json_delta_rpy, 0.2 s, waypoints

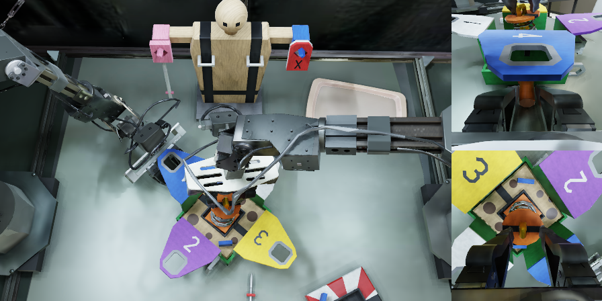R 28 31 105, -12 14 -98, -20 97 16, 32. L 85 108 21, -62 -70 -36, -75 66 2, 21. Camera -176 27 808, 40 0 -92, 2 -100 0

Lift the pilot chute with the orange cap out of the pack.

{"right": {"position": {"x": -4.3, "y": -4.1, "z": -14.1}, "rotation": {"roll": -1.2, "pitch": 0.5, "yaw": 1.0}}, "left": {"position": {"x": 0.0, "y": 0.4, "z": 0.2}, "rotation": {"roll": 0.6, "pitch": -0.2, "yaw": -0.6}, "grip": 0.00}}
